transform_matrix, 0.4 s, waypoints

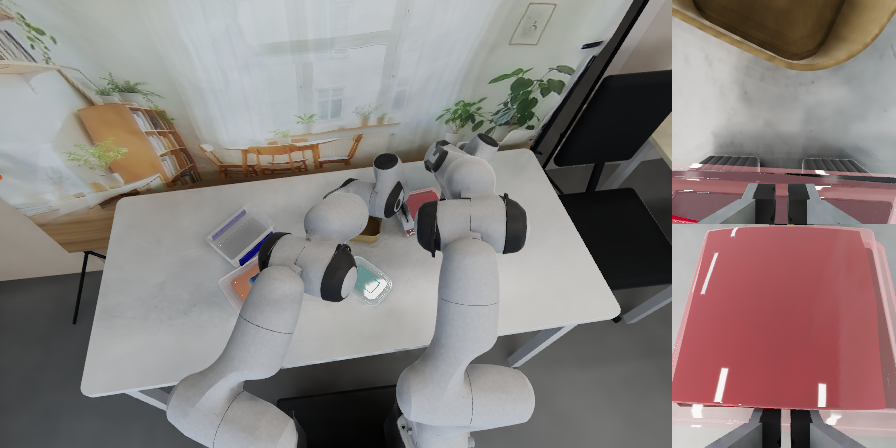R 652 -405 65, -5 28 -96, 99 14 -1, 5. L 635 -255 61, 4 -27 -96, 99 16 -1, 7. Camera -131 20 1182, 55 -4 -83, -10 -99 -2
right matrix: -0.131 0.990 -0.053 0.652 0.950 0.141 0.278 -0.405 0.283 -0.014 -0.959 0.065; gripper: 0.005
left matrix: -0.154 0.987 0.038 0.635 0.949 0.159 -0.271 -0.255 -0.274 -0.006 -0.962 0.061; gripper: 0.007

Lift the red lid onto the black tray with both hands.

right matrix: -0.154 0.987 -0.046 0.655 0.947 0.161 0.276 -0.417 0.280 -0.001 -0.960 0.064; gripper: 0.007
left matrix: -0.157 0.987 0.042 0.630 0.949 0.162 -0.271 -0.241 -0.274 -0.003 -0.962 0.063
